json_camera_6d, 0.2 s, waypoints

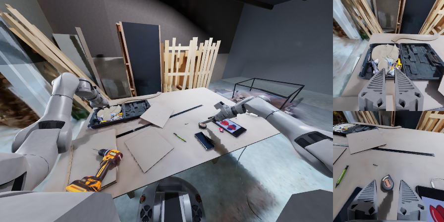R 353 85 822, -40 37 84, 77 -36 53, 87. L -518 -27 795, -25 29 92, 92 -22 32, 33. Base. Camera 612, -1 -84 -55
{"right": {"position": [0.353, 0.085, 0.822], "rotation": [-0.499, -0.856, 0.138, 0.767, -0.361, 0.531], "gripper": 0.087}, "left": {"position": [-0.518, -0.027, 0.795], "rotation": [-0.297, -0.931, 0.211, 0.921, -0.222, 0.319], "gripper": 0.033}, "base": [0.000, 0.000, 0.000]}

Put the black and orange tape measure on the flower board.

{"right": {"position": [0.353, 0.085, 0.822], "rotation": [-0.499, -0.855, 0.138, 0.766, -0.361, 0.532], "gripper": 0.088}, "left": {"position": [-0.518, -0.027, 0.795], "rotation": [-0.297, -0.931, 0.211, 0.921, -0.221, 0.320], "gripper": 0.034}, "base": [0.000, 0.000, 0.000]}
